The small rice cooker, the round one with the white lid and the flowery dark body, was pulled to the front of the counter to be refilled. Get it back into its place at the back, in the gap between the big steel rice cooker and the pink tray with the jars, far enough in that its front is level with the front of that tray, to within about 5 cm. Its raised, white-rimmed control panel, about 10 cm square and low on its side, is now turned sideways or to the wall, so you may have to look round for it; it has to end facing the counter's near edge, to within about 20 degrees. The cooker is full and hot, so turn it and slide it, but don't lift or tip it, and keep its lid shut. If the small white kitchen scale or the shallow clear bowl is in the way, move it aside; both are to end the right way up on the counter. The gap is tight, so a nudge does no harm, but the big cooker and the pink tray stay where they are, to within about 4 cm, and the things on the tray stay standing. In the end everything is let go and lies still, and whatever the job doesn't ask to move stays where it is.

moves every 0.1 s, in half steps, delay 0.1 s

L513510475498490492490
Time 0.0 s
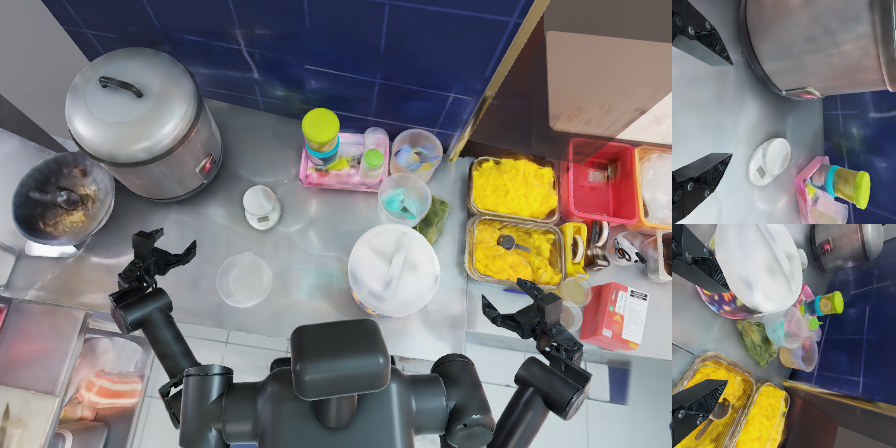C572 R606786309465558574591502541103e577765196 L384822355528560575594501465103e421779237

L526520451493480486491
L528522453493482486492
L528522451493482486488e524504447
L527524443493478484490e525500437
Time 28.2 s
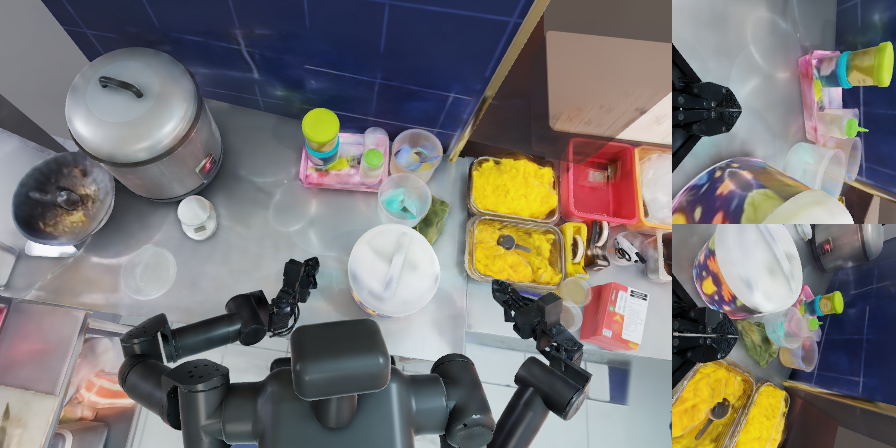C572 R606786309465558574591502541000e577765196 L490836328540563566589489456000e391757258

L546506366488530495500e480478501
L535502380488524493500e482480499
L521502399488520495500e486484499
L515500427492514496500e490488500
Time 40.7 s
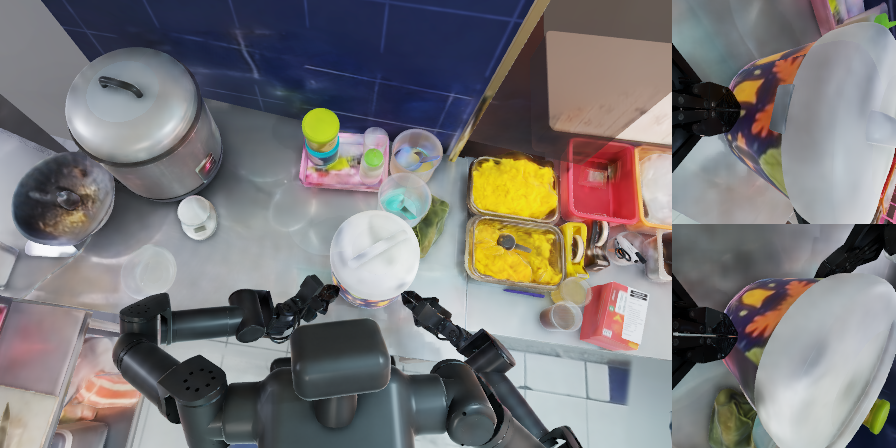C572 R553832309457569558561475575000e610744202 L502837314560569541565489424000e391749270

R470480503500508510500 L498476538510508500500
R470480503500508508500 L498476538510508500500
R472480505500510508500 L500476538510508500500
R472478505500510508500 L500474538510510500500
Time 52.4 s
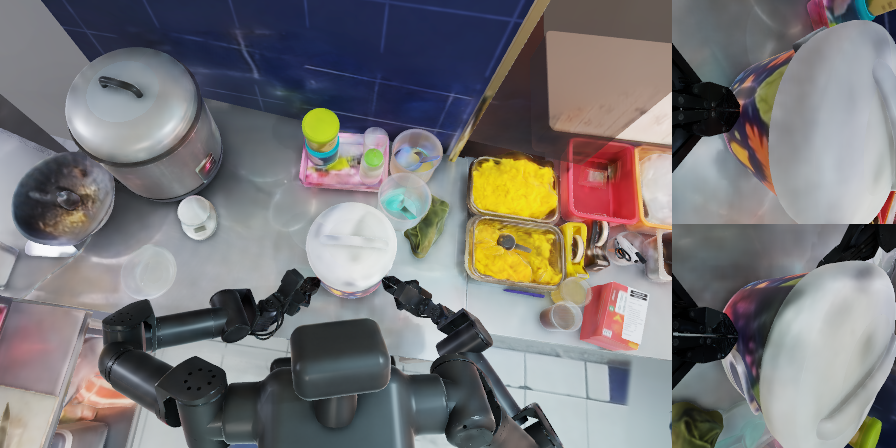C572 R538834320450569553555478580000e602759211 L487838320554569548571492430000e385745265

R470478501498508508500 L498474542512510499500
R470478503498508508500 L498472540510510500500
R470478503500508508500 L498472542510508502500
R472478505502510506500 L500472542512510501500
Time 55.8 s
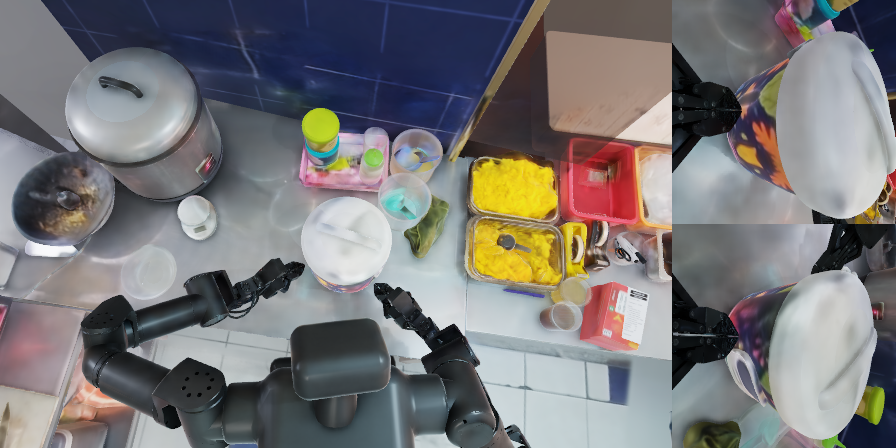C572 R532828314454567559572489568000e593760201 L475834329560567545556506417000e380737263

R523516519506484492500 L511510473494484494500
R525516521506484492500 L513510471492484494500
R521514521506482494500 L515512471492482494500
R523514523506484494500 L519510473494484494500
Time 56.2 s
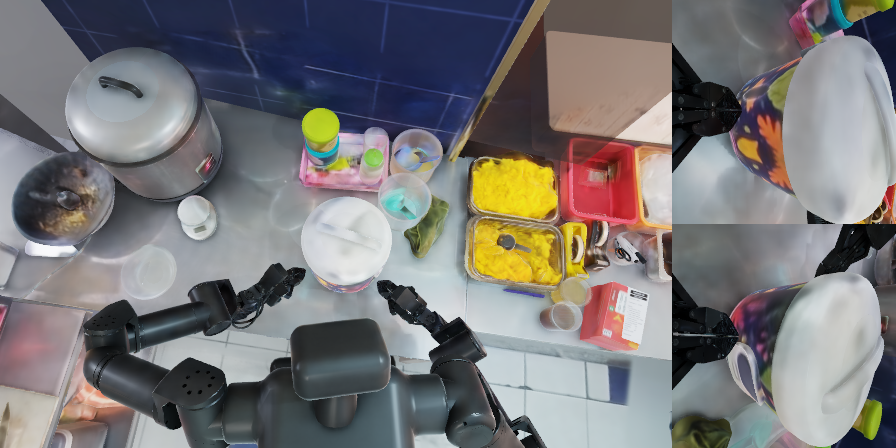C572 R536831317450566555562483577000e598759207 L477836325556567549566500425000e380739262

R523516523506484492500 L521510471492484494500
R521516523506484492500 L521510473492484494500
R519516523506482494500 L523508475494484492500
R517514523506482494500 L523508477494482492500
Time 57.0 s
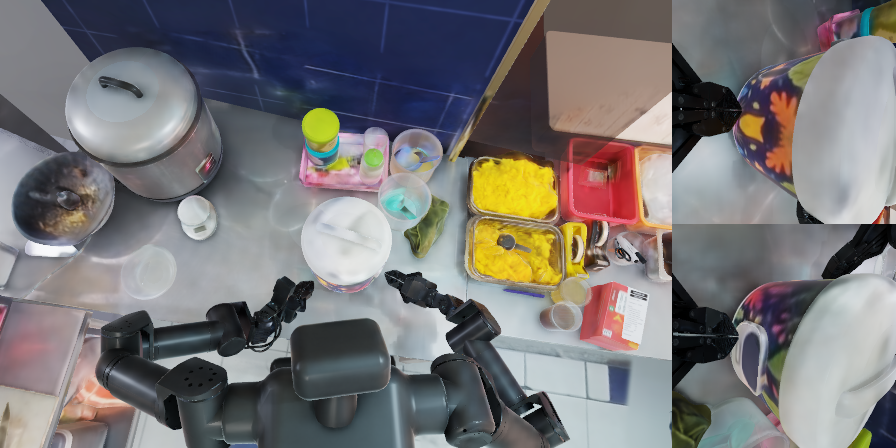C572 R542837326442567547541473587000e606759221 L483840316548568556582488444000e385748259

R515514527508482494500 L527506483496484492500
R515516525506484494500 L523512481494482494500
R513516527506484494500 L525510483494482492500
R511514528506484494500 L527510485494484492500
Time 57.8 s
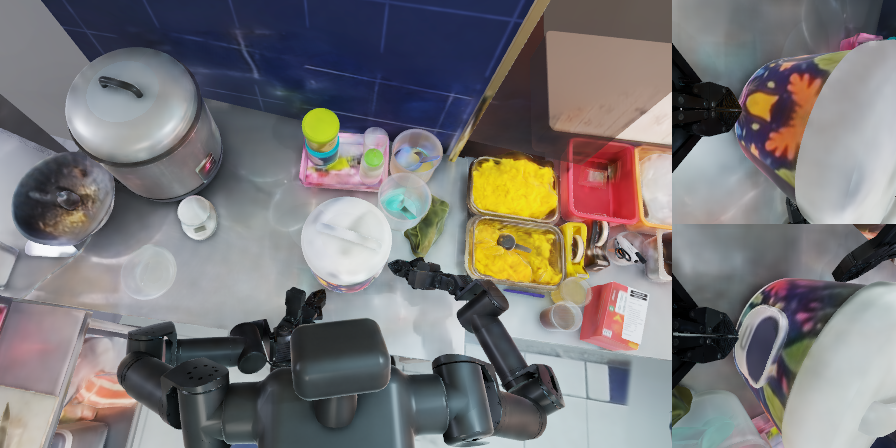C572 R546842335436567538515463592000e607762237 L493843311540567563591476468000e393759257

R509516530506484494500 L527512487496482492500
R503512530506484496500 L528510489494482492500
R503512532508484496500 L530508489494484492500
R501514530508484496500 L530508493496482492500
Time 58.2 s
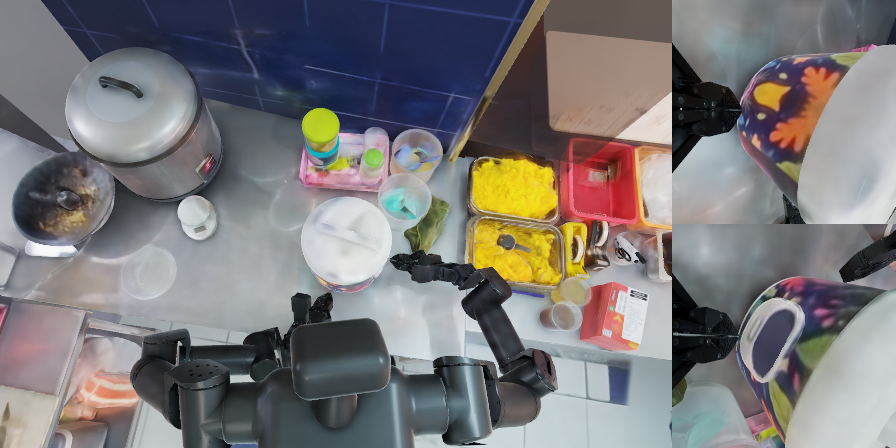C572 R547845340434568533503458591000e605763247 L498845309535567565593470480000e400765254

R501514532506484498500 L530510493496482492500
R501512532506484498500 L530510493496484492500
R499512532506484496500 L528510499496484494500
R495512530508484496500 L528510505496482494500
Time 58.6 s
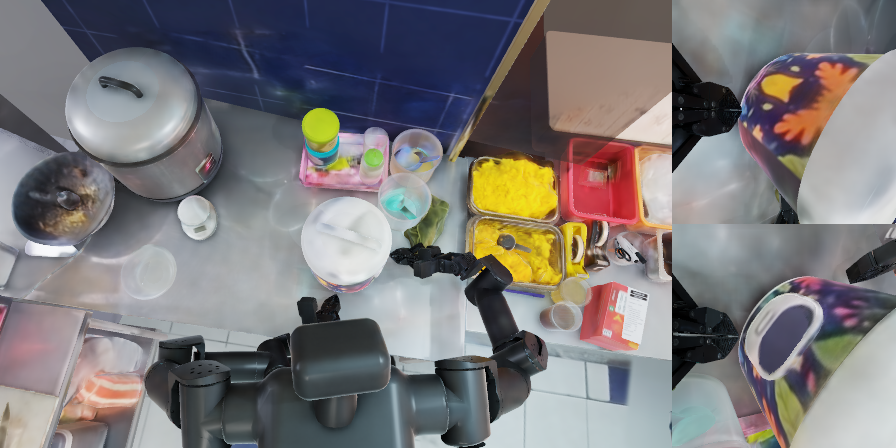C572 R547848345432568528491455589000e600764259 L503847308530567567593465493000e407771251

R491510532508484498500 L530508509496482492500
R493510532506484498500 L530508509496482490500
R495504524504492498500 L520506505498488494500
R491494518504496498500 L512500509498494498500
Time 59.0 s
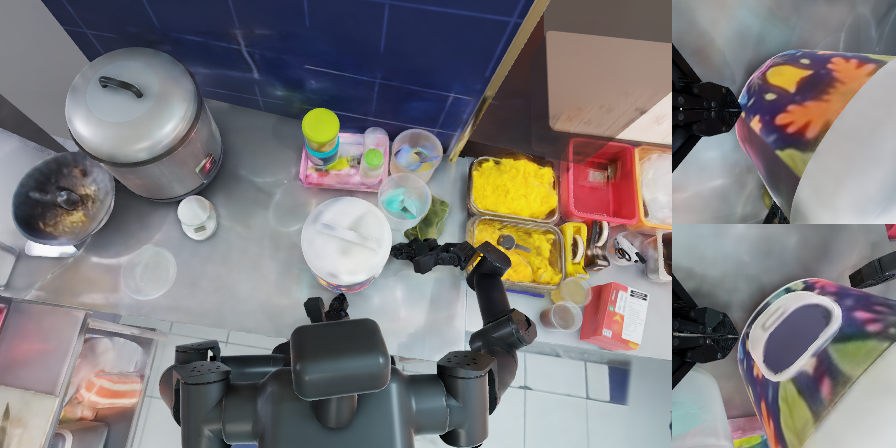C572 R546850350430568524481451585000e594763270 L508848309527567569592460504000e414775250

R480494507502494498500 L507492520500494498500
R476490503 L505486526
R478488501 L501484526
R486490495 L497484524
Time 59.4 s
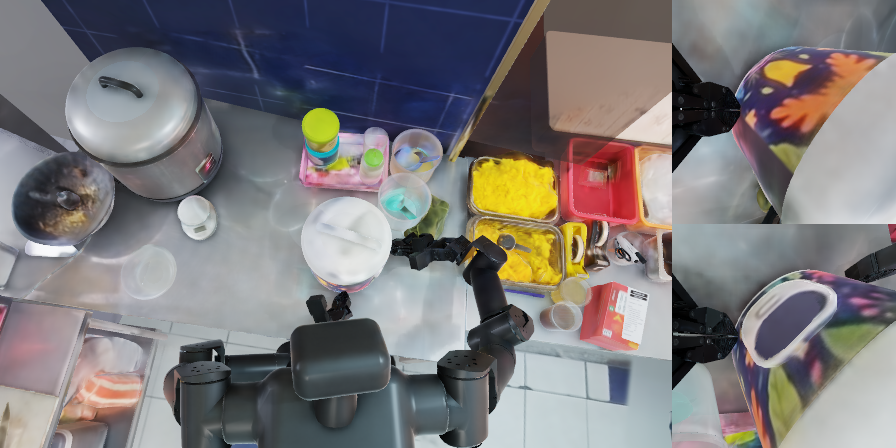C572 R543849351431568523479451584000e594763271 L509847311525568569591460506000e416776250

R486490493 L493480528
R484488491 L491478530
R480486491 L490476535
R477486487498502504500 L482476535506502502500
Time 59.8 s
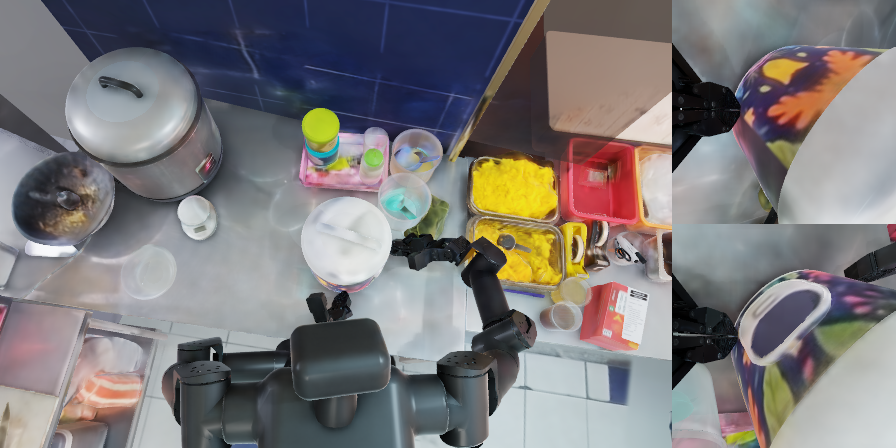C572 R543847350432570523479451585000e596764267 L509846311526569567591460506000e414774251

R475484485498506506500 L474476535506506504500
R473484481498508506500 L470478535508508504500
R473484479496506506500 L470480535508506504500
R473484477496506506500 L469480533508506506500
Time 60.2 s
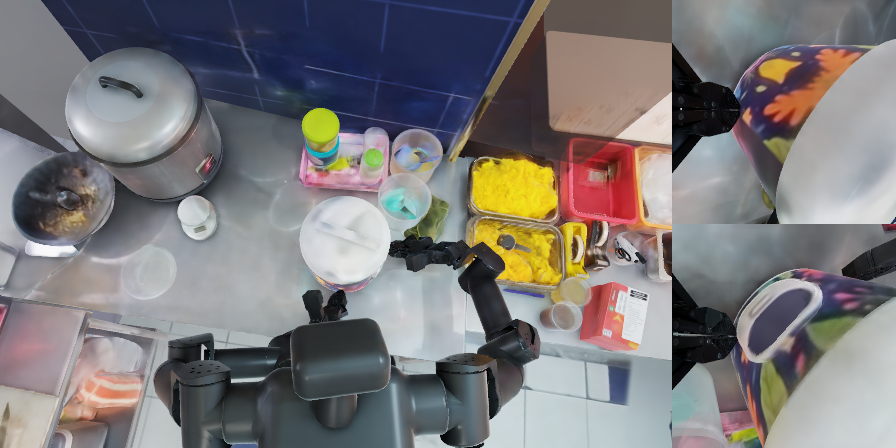C572 R542845348433569526486453587000e599764260 L505845312529569566593462499000e409772253

R473484479496506506500 L469480533508506506500
R473484479496506506500 L471480533508508504500
R471482479498506506500 L473480531508508504500
R467482477498506506500 L473480531508508504500
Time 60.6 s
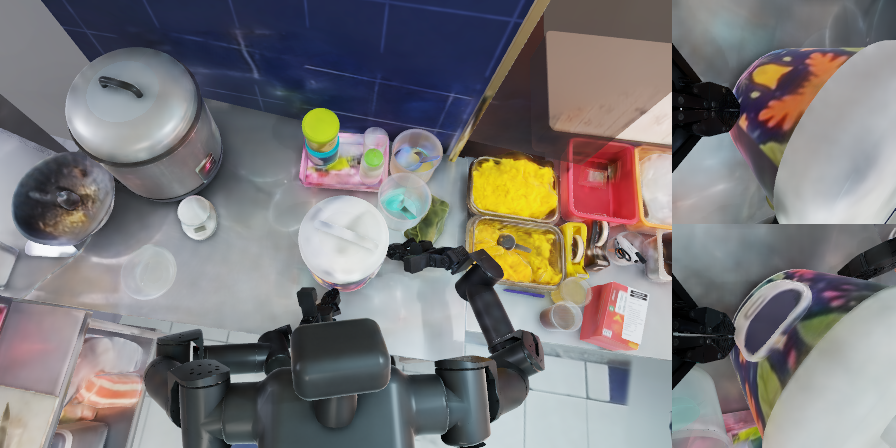C572 R541844346434569530493456589000e601765254 L500843313531569565594466491000e403768255

R465484478496506508500 L473482529508508504500
R463484478496506508500 L473482531508508506500
R463484478496506508500 L475480531508508506500
R463482478496504508500 L477480531508508504500
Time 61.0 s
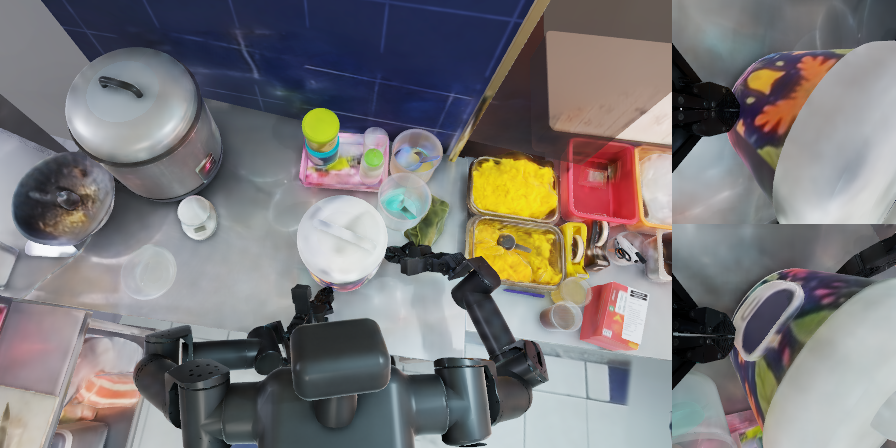C572 R540842344436569533501458591000e602765248 L496843314534569564594470484000e398764256

R463482480496504508500 L477480531508508504500
R463482480496506508500 L479480531508508504500
R463482480496506508500 L479480531508510504500
R461482482498506508500 L477480533508510504500
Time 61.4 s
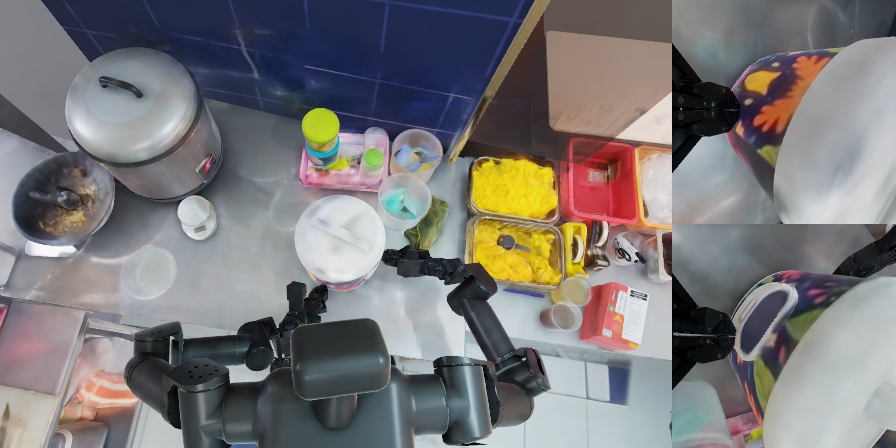C572 R538841341437570535508461592000e603765243 L492842315537569563593473475000e394760257

R461482484498506508500 L475478533508508506500
R461480484496508508500 L477478533508508506500
R461480484496508510500 L479480533508508504500
R459478486498506510500 L480480535510508504500
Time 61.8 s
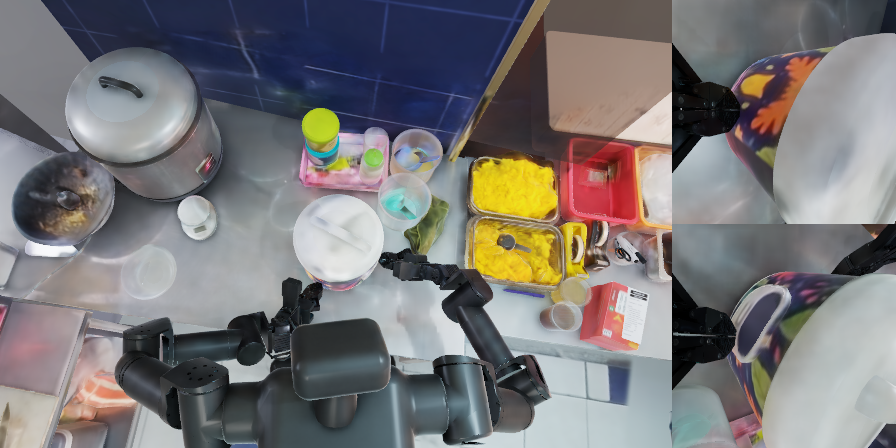C572 R536840339439570537515464592000e602766239 L488841317539569561592477468000e390755258

R459480486498506508500 L480480535510510506500
R461478488498508508500 L479480533508510506500
R461478490498508510500 L480478535508508504500
R463478490498508510500 L480478535508508504500
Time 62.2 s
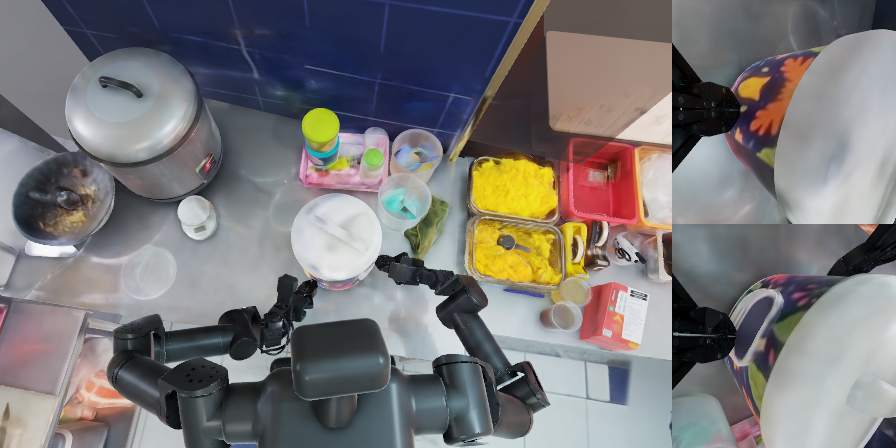C572 R533839336440569539523467592000e601767234 L484840319541569560590481460000e387751259

R464478492498508508500 L482478535510510504500
R464476492498508508500 L482478535510510504500
R464476494498508508500 L482480535508510504500
R466476494498508508500 L484480537508510506500
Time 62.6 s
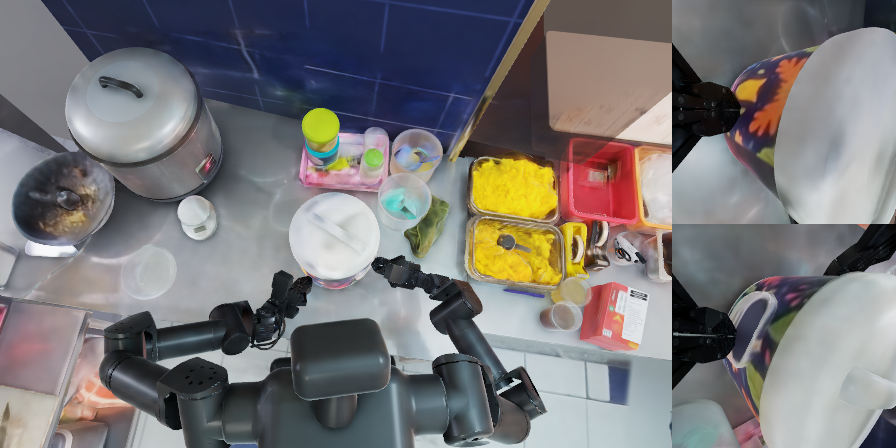C572 R530838334441570542530471591000e599768231 L480839321544569558587485452000e384748259

R466476496498508510500 L482478537510508506500
R466476496498510510500 L484478537510508504500
R466478496500510508500 L486478537510510504500
R466478496500508508500 L486478539510510504500
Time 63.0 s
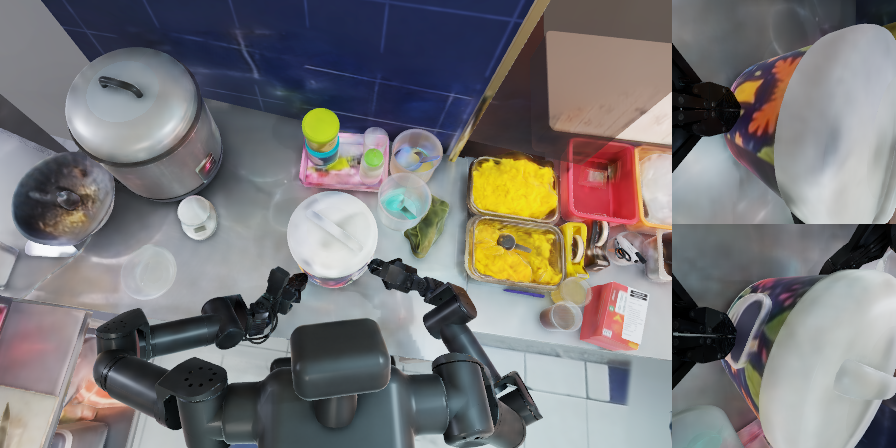C572 R527836333443569545539475589000e596769228 L477839324546569557583490445000e382744260

R466476496498508508500 L484478539510510504500
R468476497498508508500 L486478539510510504500
R468478497500508508500 L486478541510508504500
R468478497500510508500 L488476541510510504500
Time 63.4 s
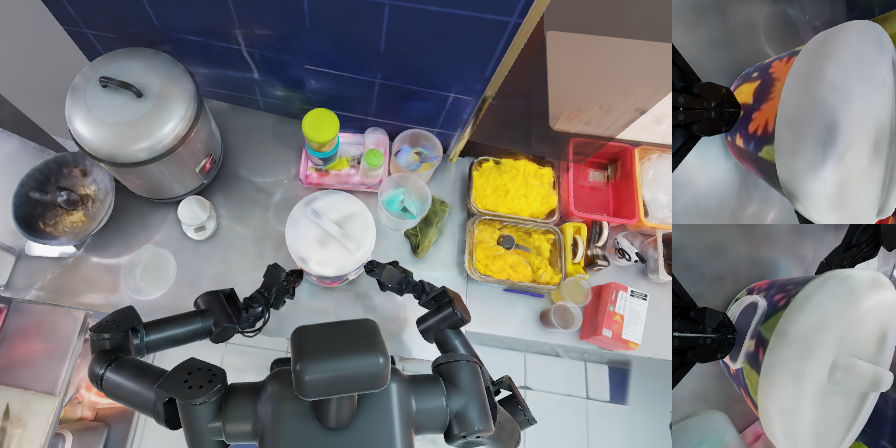C572 R524834332444569547546478586000e593770225 L473838327548569555579494439000e381741260

R468478497498510508500 L490476539510510504500
R468478497498508508500 L490476540510510504500
R470480499500508506500 L490476540510510502500
R470480499500510506500 L492474540510510502500
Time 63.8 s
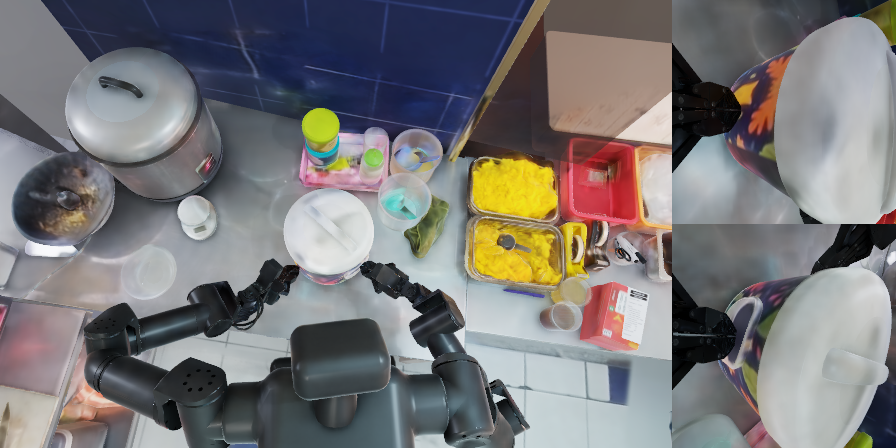C572 R521833331447569549553481583000e589772222 L470837330550569553573498432000e380739261

R468480497498510508500 L492474540510510504500
R470480499498510508500 L494474540510510504500
R470480499498510508500 L494474540510510502500
R470480501500508506500 L496474540510510502500
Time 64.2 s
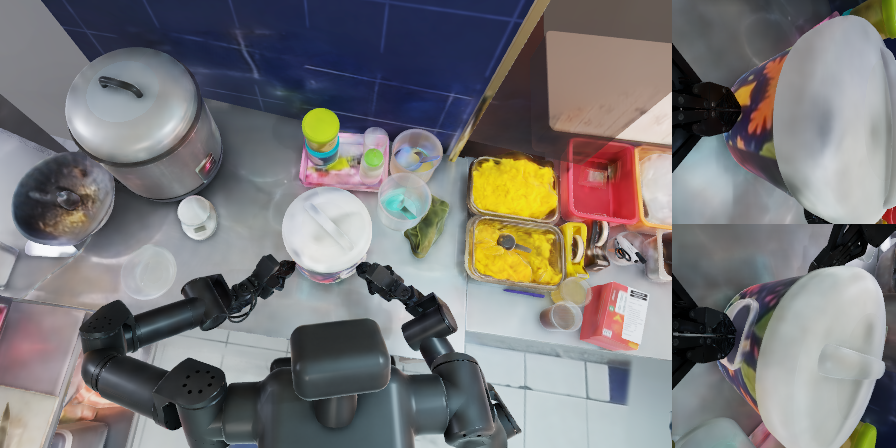C572 R518832330449568552560486578000e584773220 L467837333552569550568503427000e379737262

R472480501500508506500 L496474542510510502500
R472478501498510508500 L498474542510510502500
R472478503498510508500 L500472540510510502500
R472480503500510506500 L500472540510512502500
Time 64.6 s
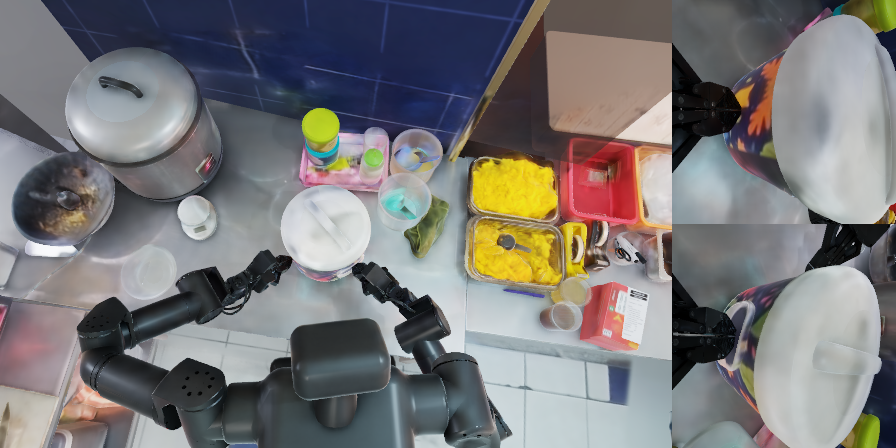C572 R515830330451568554566490574000e580775218 L464836337553569548562507422000e379736263

R472480503500510506500e488504503 L502472540510512502500
R472480503500510508500e492504504 L502474540510510500500
R476480503500508506500 L502474538510510500500
R482482505500504504500 L505476530510506500500
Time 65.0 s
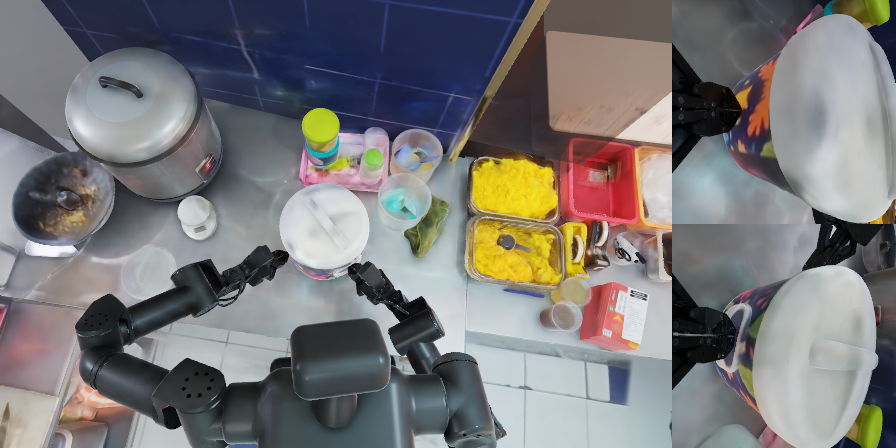C572 R512829329454568556573493568000e577775218 L462835341555569546555511417000e379735264

R488484501 L505480518506502498500
R494486498 L502484510
R498488496e522494499 L498486506
R502492496e524492501 L496490504
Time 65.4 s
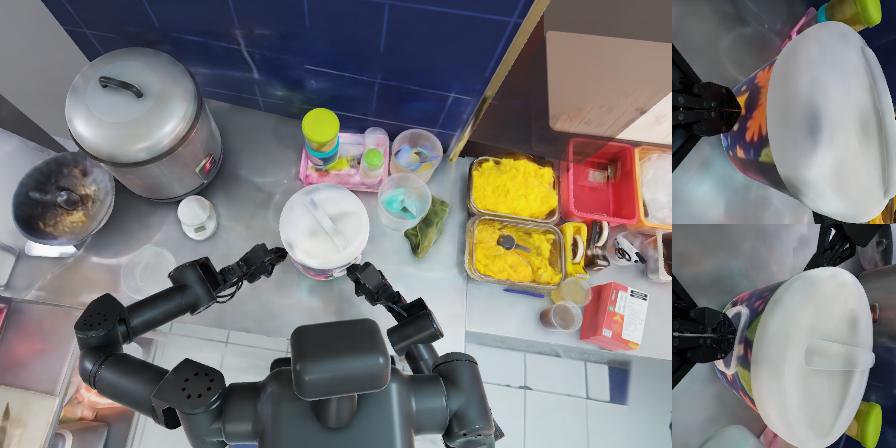C572 R511827328452567557573494568000e577775217 L461833342556568547554512417000e379734263

R506498496 L494494500
R506500494 L492498498
R506502492 L492500498
R508504494 L492502496
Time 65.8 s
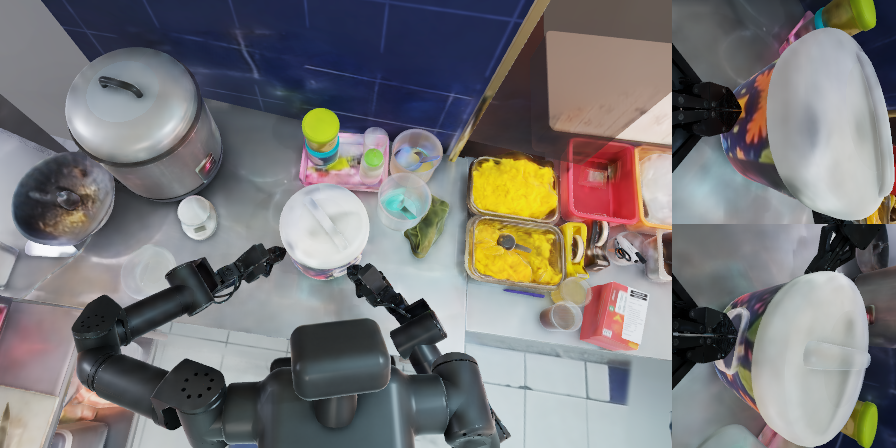C572 R512827327452567557573493568000e580774217 L460832342557567548554513417000e378734263

R506502494 L492502496
R508502494e518494499 L490504496
R506502494e518494499 L490502496
R508502496 L490504496
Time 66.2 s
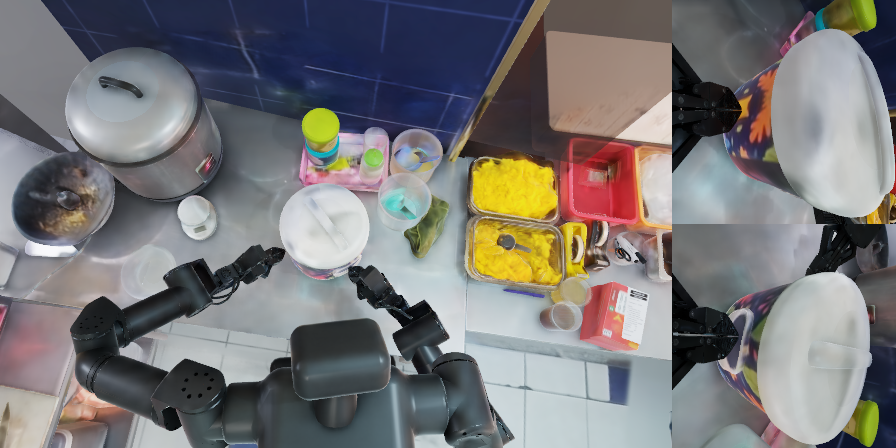C572 R513827326453567557573493568000e581773216 L459833341557567548554513417000e378733262

R504502494 L490502496
R506502494 L490502496
R506502494 L490502496
R508502496 L492504496
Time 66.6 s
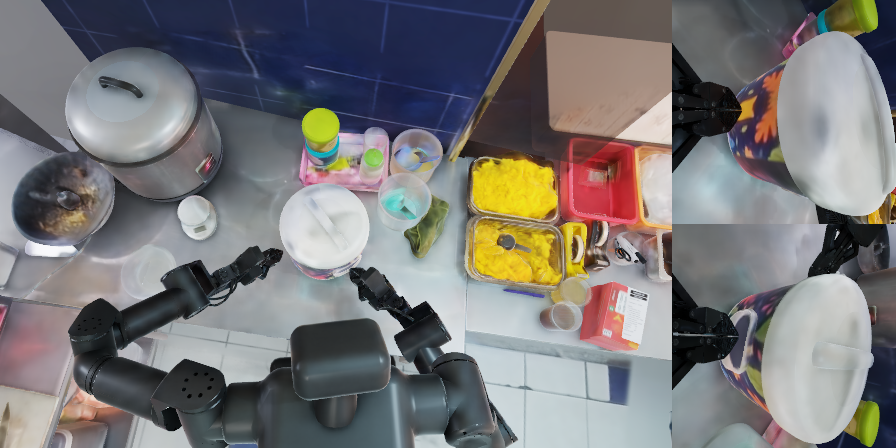C572 R514827325452567557573493568000e583772215 L458833340557567548554513417000e377733261

R506502496 L492504496
R504502498 L496502498
R500500498
hold
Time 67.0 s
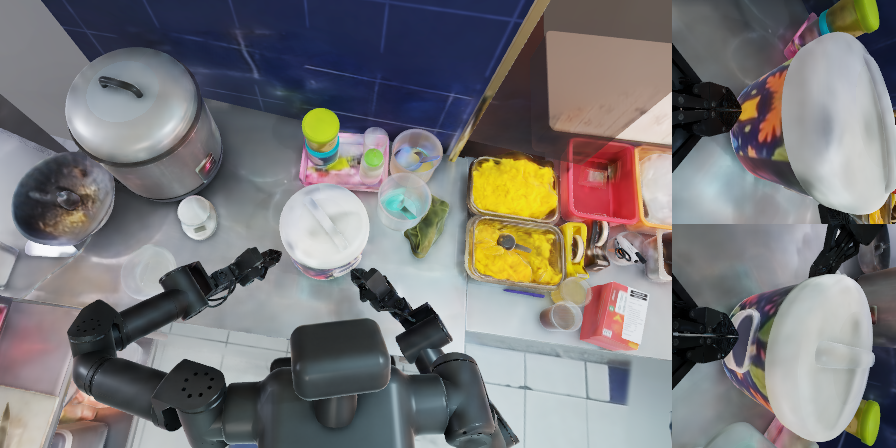C572 R514827325452567557573493568000e583772214 L457833340557567548554513417000e377733260

hold
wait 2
R510506506504494496500 L506504492498492498500
R519512511508488494500 L511508481496486496500
R525516515508486490500 L519510471494484494500
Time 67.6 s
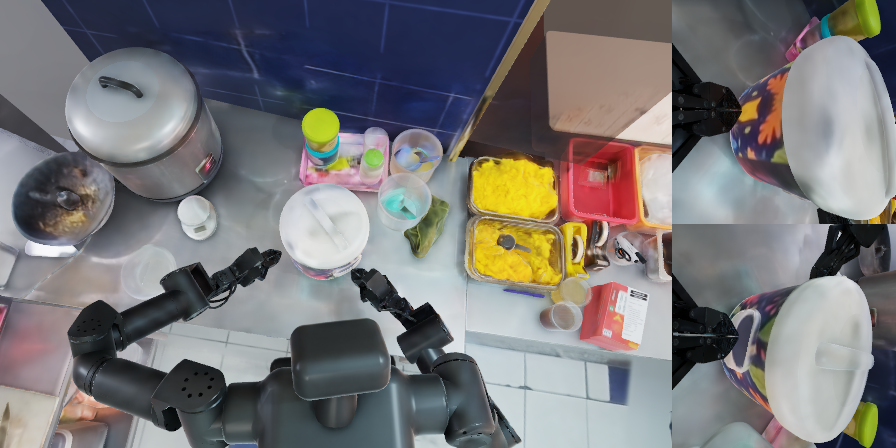C572 R516828325451566557569490571000e586771215 L458834339555567550559512420000e377733260

R527514519508486490500 L517512471492484494500
R515506513506492494500 L511508479494492496500
R515508513504492494500 L513506481496490496500
R515510517506488492500 L515508481496484494500
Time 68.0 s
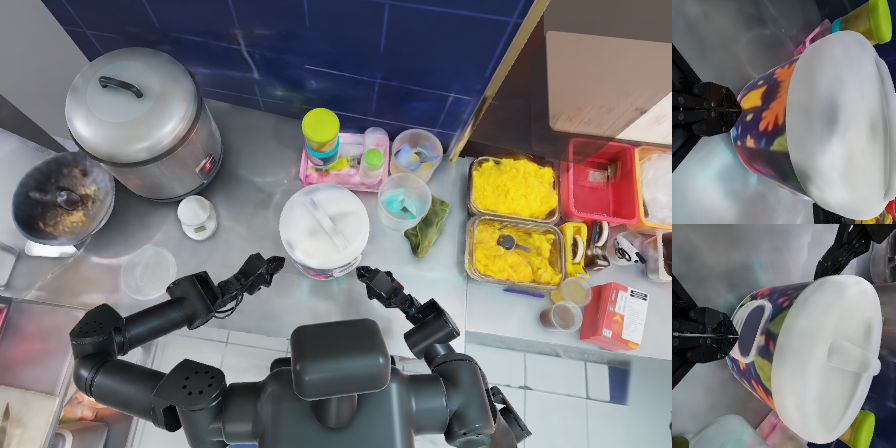C572 R519831327450567555563484576000e591770219 L459835335551567553567507426000e377735259

R521512523510486490500 L523510473494484492500
R519512521510484492500 L523510473494484492500
R513510513504490494500 L517506481496492494500
R513510515504492494500 L519506481496492494500
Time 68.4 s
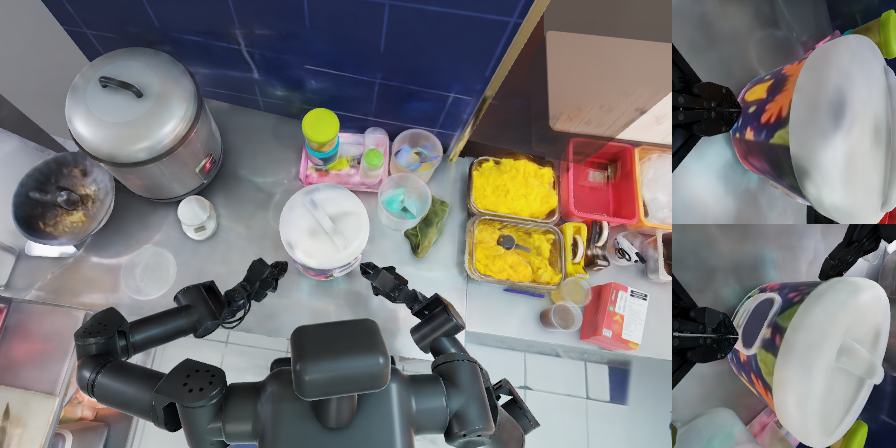C572 R523833331449567554555477580000e595769223 L462837331549567556574502433000e378737258

R511508520508488494500 L521506483494486494500
R519512523510486490500 L527508477494484492500
R517514523508484490500 L527508479494484492500
R509508516504490494500 L519506483496490494500
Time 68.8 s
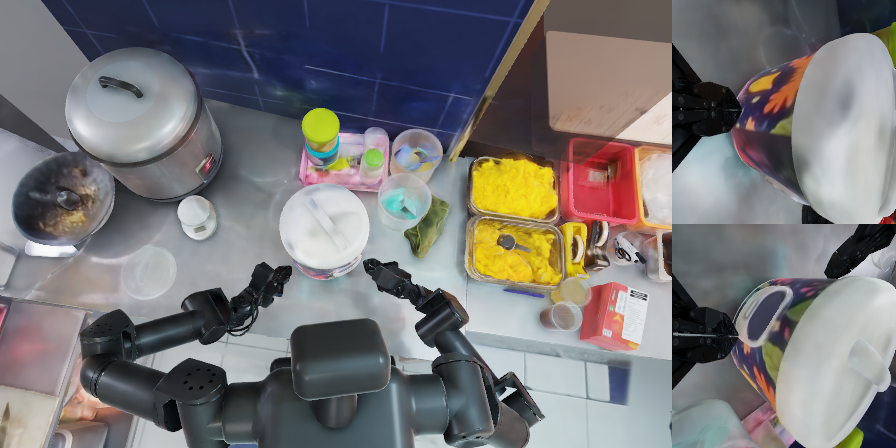C572 R525835335448567553545470584000e598768228 L466839328545567559582496442000e379740258

R511506518506492494500 L521504487498490494500
R509510520508488494500 L521506487496486494500
R515514525508486492500 L529508481494484492500
R515512527510484492500 L529506483496484492500
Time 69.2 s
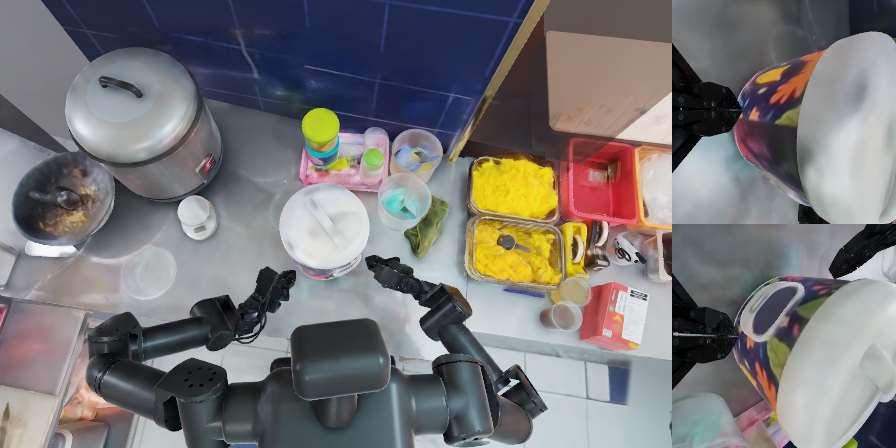C572 R527837338447567551537464586000e600767232 L469840325541567561587492451000e381743258

R509506518506490494500 L521504487498492494500
R509508518504492494500 L522504489496490494500
R505510522508488494500 L522506491496484492500
R511512528510486492500 L531506487496484490500
